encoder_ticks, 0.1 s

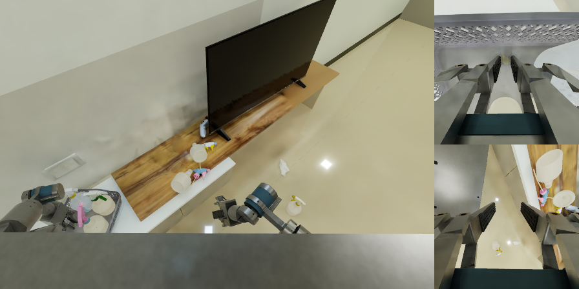R joints 115 -91 -139 -74 12 69 -59, 345 -10 159, 34 21 -92, 89 25 38, 53. L joints -105 -78 71 -35 1 50 -65, 324 692 3, 1 14 -99, 100 -8 0, 21. Torso joints 12. Base. Camera 53 0 1041, 59 0 -81, 0 -100 0
3355,1011,470,1206,2181,2833,1377,53,856,1166,2861,1646,2059,2613,1310,21,12,0,0,2048

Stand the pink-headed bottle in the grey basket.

3355,1011,470,1206,2181,2833,1377,54,858,1163,2855,1636,2046,2626,1322,20,12,0,0,2048
